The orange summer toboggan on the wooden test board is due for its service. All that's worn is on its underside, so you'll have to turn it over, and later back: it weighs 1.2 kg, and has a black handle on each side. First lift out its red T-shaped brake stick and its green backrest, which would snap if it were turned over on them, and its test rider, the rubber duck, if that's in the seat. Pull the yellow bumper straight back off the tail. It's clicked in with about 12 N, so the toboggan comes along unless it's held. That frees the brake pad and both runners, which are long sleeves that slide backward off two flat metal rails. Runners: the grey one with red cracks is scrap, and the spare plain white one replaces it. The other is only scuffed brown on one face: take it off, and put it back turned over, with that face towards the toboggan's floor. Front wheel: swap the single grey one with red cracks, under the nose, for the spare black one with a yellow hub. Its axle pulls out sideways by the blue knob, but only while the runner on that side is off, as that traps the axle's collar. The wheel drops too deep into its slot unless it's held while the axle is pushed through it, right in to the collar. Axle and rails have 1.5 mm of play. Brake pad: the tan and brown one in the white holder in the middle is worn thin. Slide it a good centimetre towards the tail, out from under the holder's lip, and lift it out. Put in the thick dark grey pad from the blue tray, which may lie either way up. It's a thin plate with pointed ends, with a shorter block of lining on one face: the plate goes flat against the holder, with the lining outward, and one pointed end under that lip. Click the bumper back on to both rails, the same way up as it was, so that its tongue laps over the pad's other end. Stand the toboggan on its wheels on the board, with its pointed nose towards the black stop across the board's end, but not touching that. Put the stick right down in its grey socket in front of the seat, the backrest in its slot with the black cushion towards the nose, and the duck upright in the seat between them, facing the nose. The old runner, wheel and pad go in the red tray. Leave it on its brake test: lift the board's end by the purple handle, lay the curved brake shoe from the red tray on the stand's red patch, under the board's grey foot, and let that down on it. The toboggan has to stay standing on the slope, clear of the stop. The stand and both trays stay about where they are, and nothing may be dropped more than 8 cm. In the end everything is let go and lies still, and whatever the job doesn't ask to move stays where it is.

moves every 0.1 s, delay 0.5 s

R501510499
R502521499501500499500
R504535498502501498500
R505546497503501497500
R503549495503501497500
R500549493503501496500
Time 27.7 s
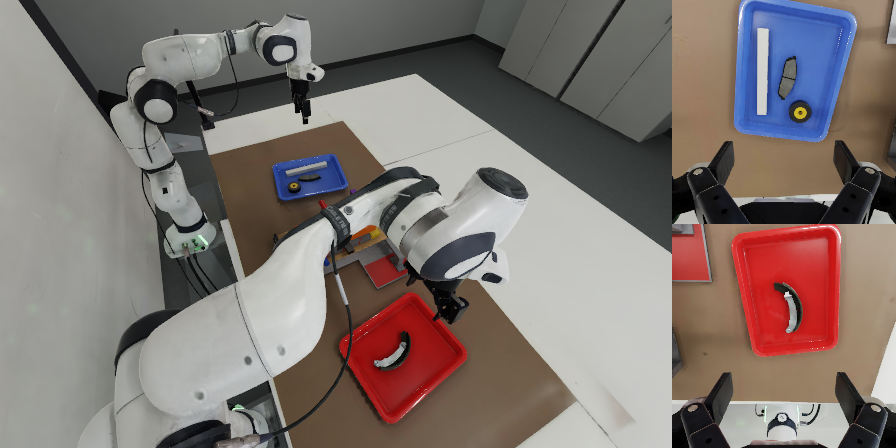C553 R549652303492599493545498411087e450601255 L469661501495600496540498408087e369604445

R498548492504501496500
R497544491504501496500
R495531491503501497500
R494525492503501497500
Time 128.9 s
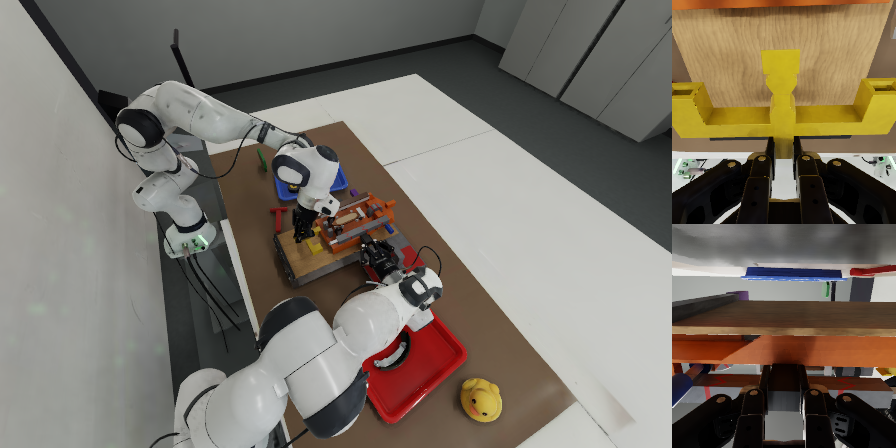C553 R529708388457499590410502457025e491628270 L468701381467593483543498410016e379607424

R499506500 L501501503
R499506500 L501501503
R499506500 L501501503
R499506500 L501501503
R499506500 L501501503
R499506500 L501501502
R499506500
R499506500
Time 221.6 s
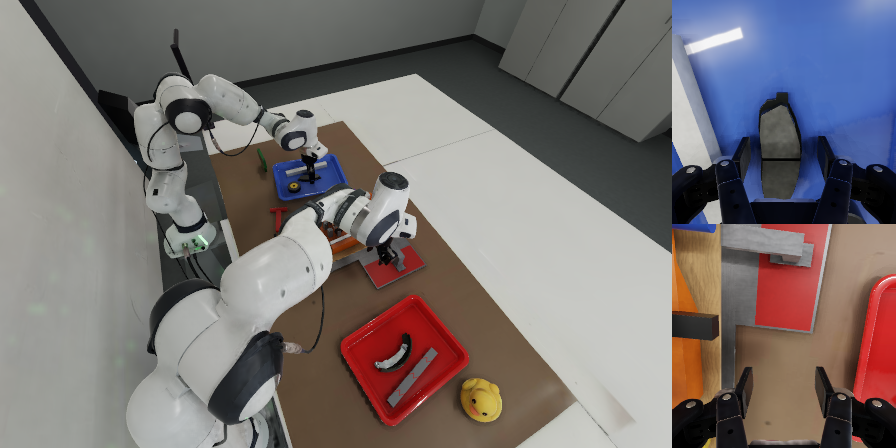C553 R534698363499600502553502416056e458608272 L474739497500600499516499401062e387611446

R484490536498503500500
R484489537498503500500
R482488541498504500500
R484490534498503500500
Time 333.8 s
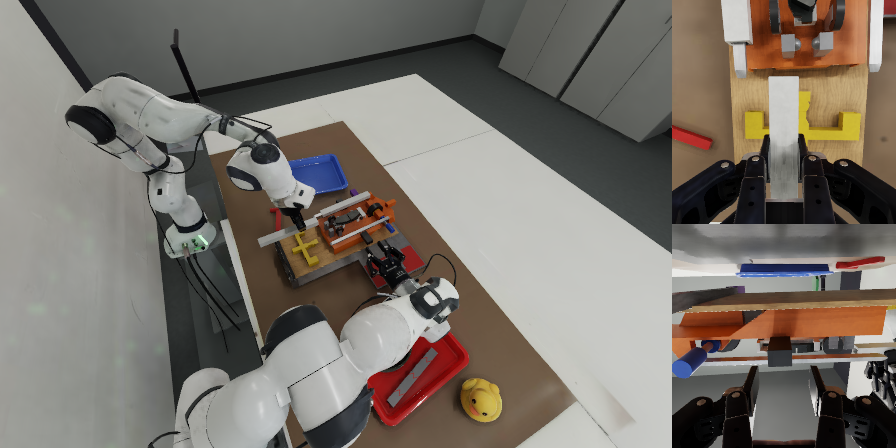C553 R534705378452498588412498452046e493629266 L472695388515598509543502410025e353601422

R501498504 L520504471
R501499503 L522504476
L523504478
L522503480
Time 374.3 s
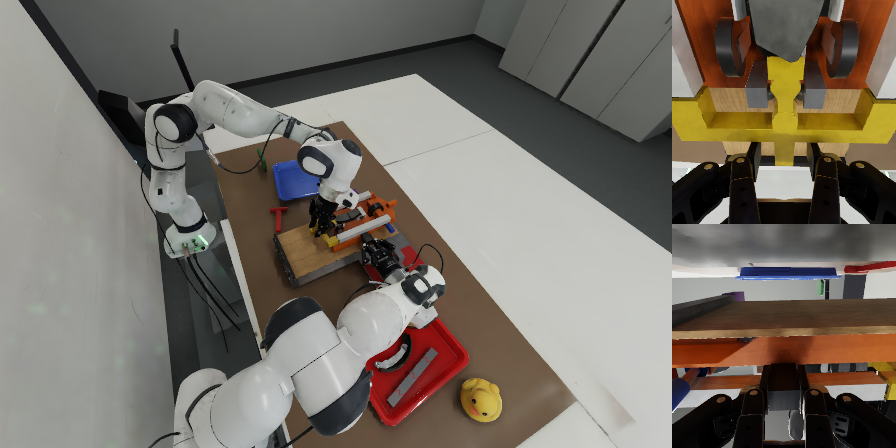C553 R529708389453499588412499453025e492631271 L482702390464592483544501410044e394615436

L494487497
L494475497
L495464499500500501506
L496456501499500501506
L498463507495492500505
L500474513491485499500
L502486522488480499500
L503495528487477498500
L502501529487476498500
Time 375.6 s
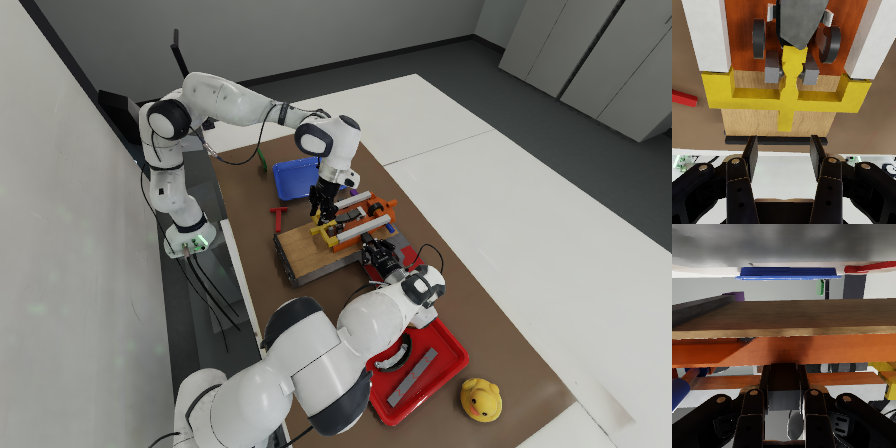C553 R529708389453499588412499453025e492631271 L486689394470591472555492417049e390612437

L500501524485478501500
L500501524484478501500
L501501523483479502500
L502501522482479503500
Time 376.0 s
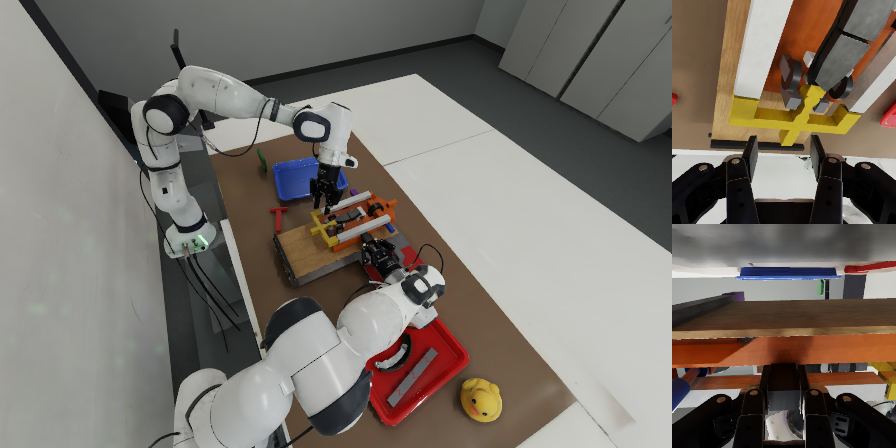C553 R529708389453499588412499453025e492631271 L490688404481586452573480435049e385609441

L502502522482480503500
L503504521481481504500
L503505520480481504500
L504508519479482505500
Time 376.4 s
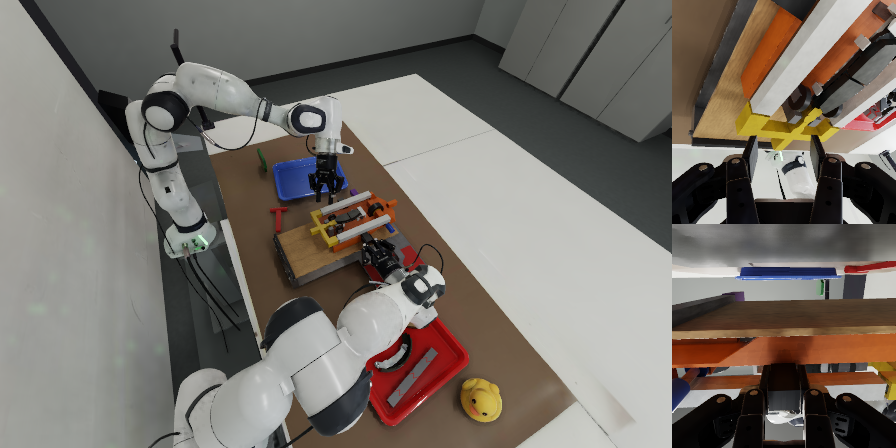C553 R529708389453499588412499453025e492631271 L492688413494577436586471457049e381608443

L506511518478482505500
L507514517477484505500
L508516516476485505500
L508518515475486506500
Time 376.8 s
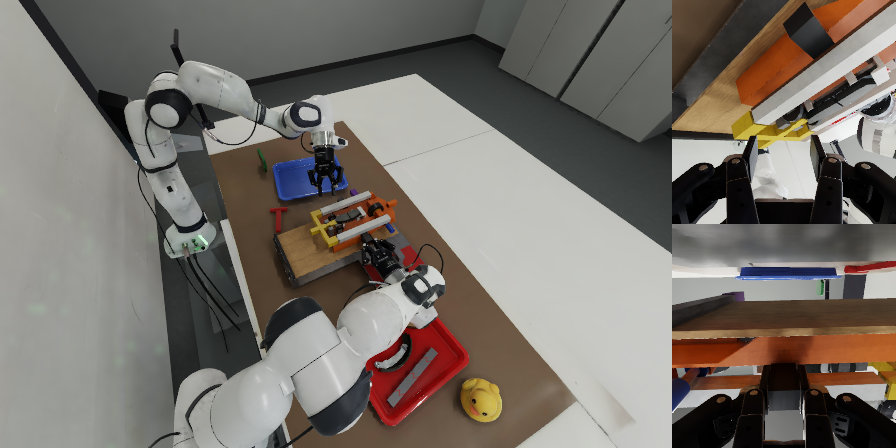C553 R529708389453499588412499453025e492631271 L495688422507564423593468481049e380608446

L508519515474487506500
L508519515473488506500
L508519515472488506500
L508519514472489505500
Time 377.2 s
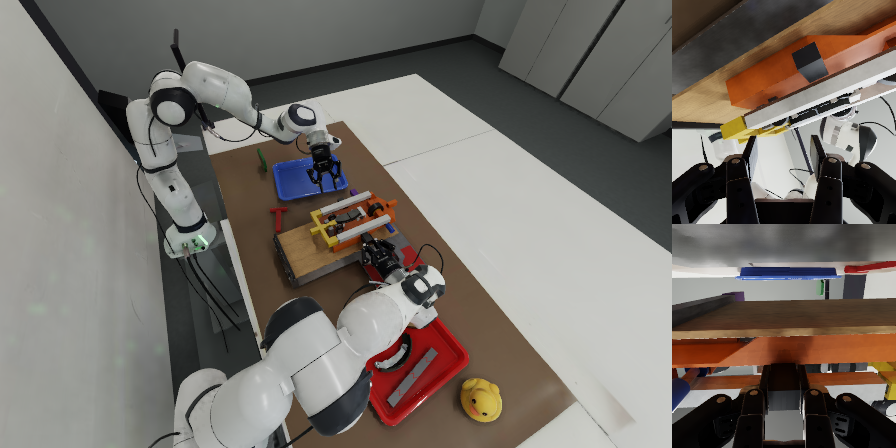C553 R529708389453499588412499453025e492631271 L498691430522547414595471509049e381609451

L508517512473490505500
L506512507478494503500
L508509501480495503500
L510505497482496502500
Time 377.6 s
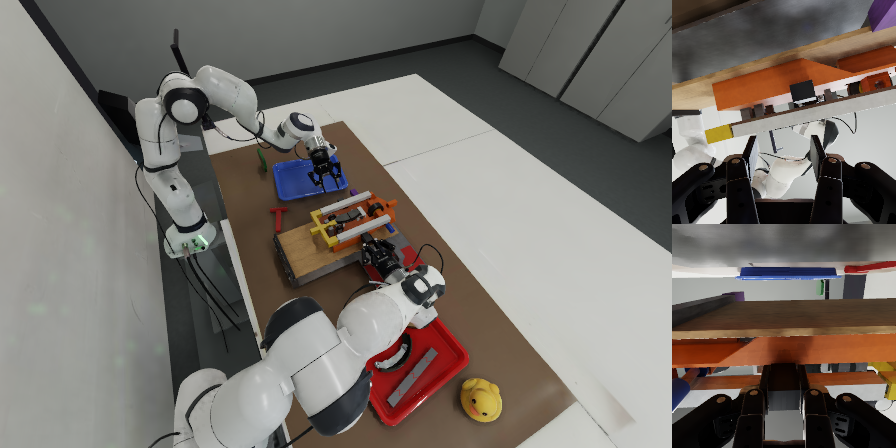C553 R529708389453499588412499453025e492631271 L500696436532531410594479526049e384612457

L510501495485497501500
L510498492489499501500
L509495490492500500500
L510493487494500499500
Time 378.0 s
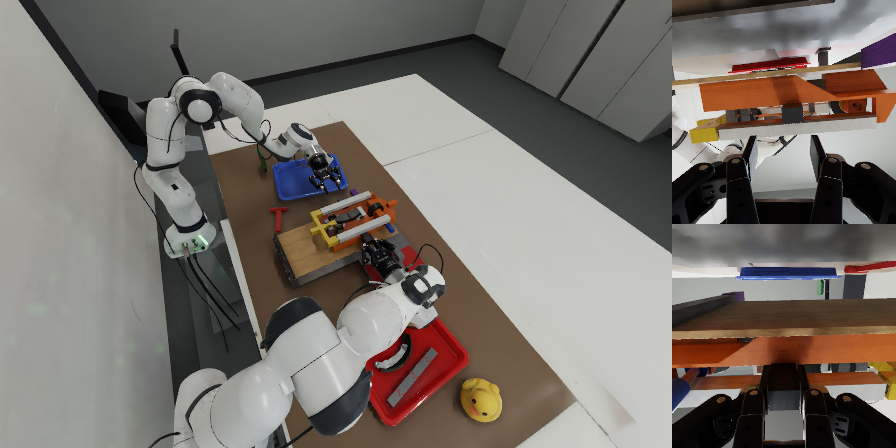C553 R529708389453499588412499453025e492631271 L502703441541512410591493540049e389619465

L511493485494501499500
L511494484495501500500
L511496486495501500500
L510497489496500500500
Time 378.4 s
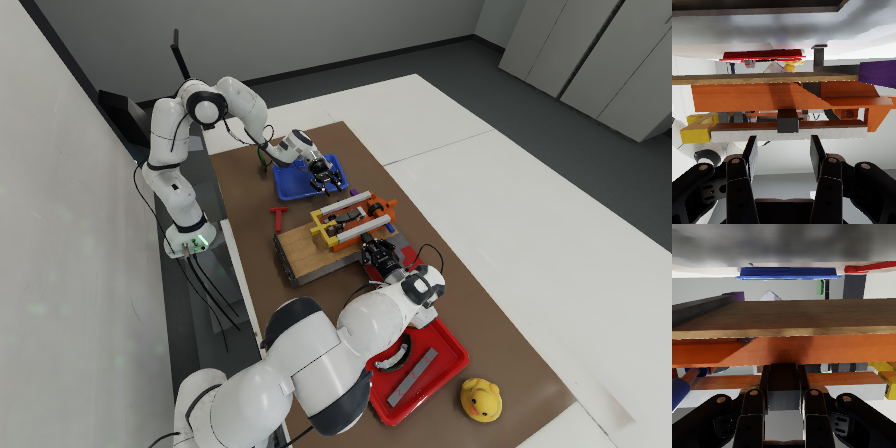C553 R529708389453499588412499453025e492631271 L503705441544505410590497544049e391621467

L509497492496500500500
L509498493496500500500
L508498494496500500500
L508498494496500500500
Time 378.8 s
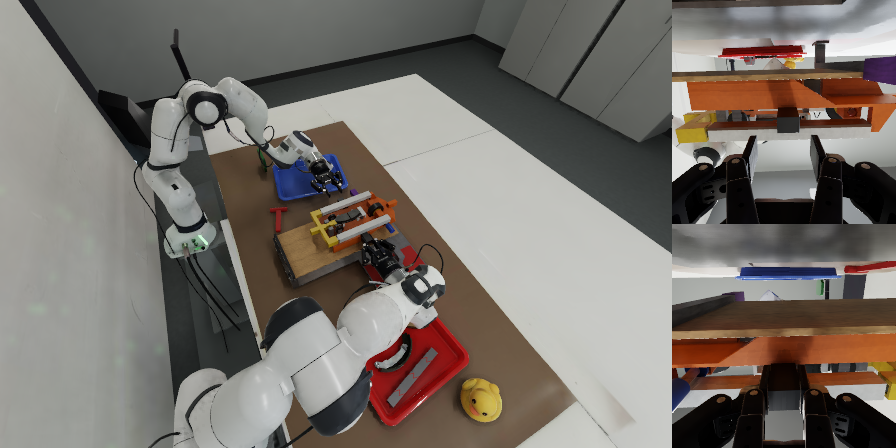C553 R529708389453499588412499453025e492631271 L504704439543504410590497543049e392621467

L508498494496500500500
L508498494496500500500
L508498494496500500500
L508498494496500500500
L506499497
L504499500
L501499502
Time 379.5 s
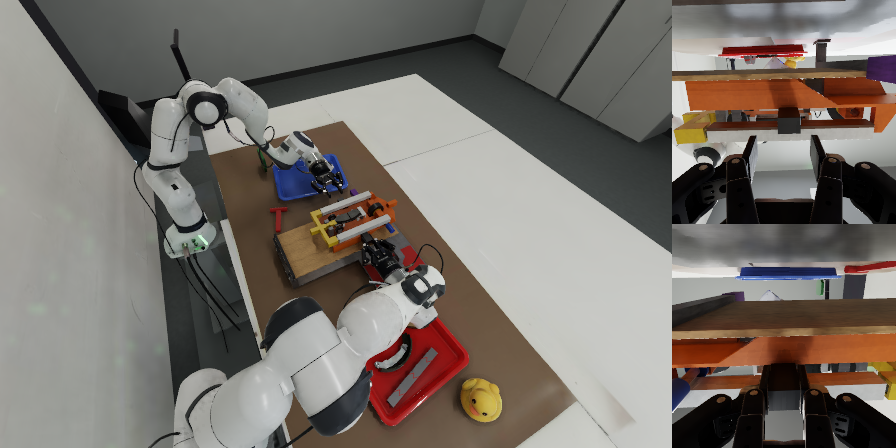C553 R529708389453499588412499453025e492631271 L504704438543503410590498543049e392622467

L500498502
L500498502
L499498501
L499498501
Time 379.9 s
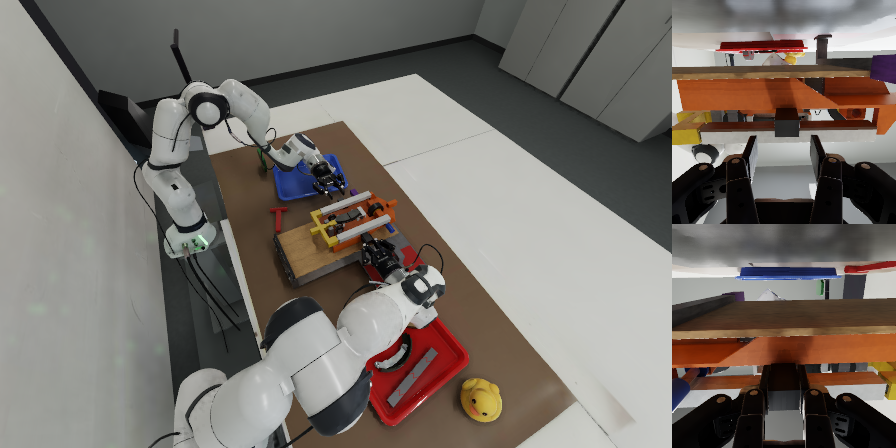C553 R529708389453499588412499453025e492631271 L506704436543501410590498543049e393623467

L499498501
L499498501
L499498501
L499498501
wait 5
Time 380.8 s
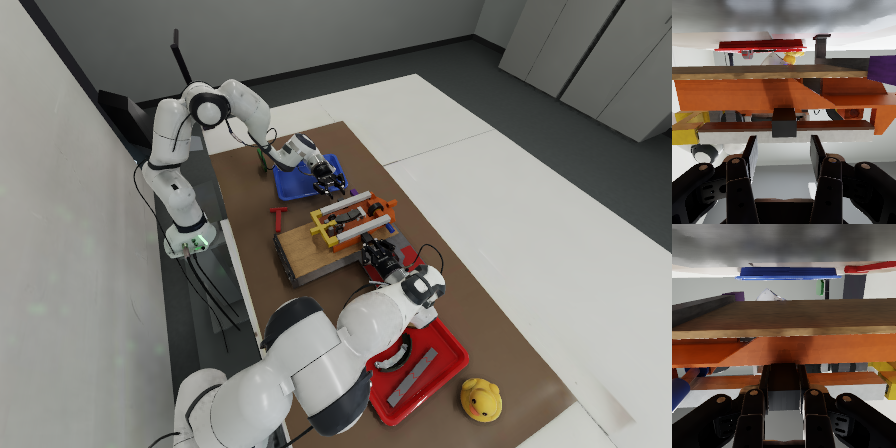C553 R529708389453499588412499453025e492631271 L506704436543500410590498543049e393623468

L501502495
L503504490
L506507486
L508509483
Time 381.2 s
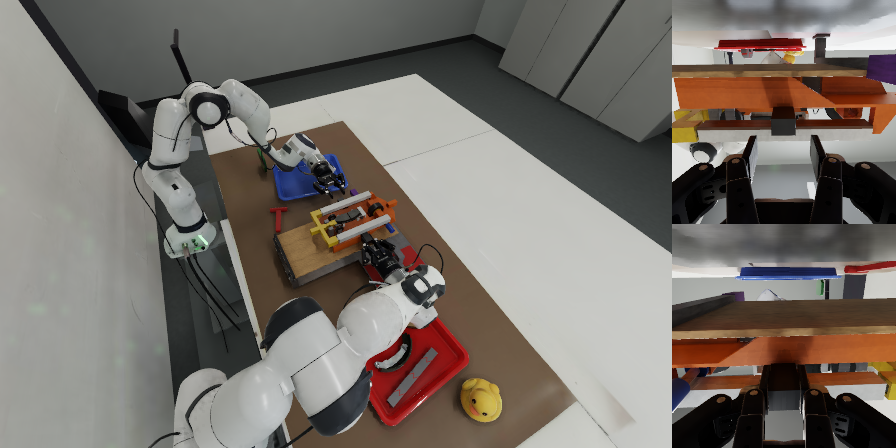C553 R529708389453499588412499453025e492631271 L506704436543500410590499543049e393623468

L509511482
L509510483
L509509485
L507507489
L507506491
L507506492
